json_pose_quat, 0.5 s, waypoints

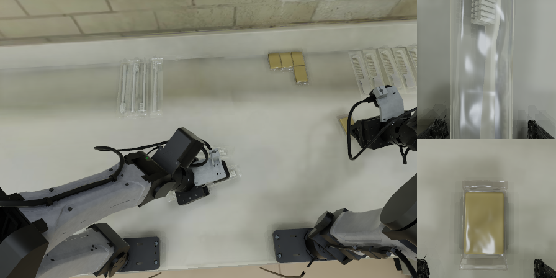R 264 -386 63, 49 9 -87, 21 -98 1, 62. L 157 28 16, 10 -41 -91, -97 -26 0, 47. Camera -12 7 702, 39 0 -92, -5 -100 -2
{"right": {"position": [0.264, -0.386, 0.063], "rotation": [0.021, -0.960, -0.102, -0.258], "gripper": 0.062}, "left": {"position": [0.157, 0.028, 0.016], "rotation": [0.134, 0.774, -0.595, 0.171], "gripper": 0.047}}

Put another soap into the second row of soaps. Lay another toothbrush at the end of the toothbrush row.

{"right": {"position": [0.285, -0.385, 0.018], "rotation": [0.025, -0.961, -0.094, -0.259]}, "left": {"position": [0.158, 0.028, 0.016], "rotation": [0.131, 0.775, -0.594, 0.172], "gripper": 0.049}}
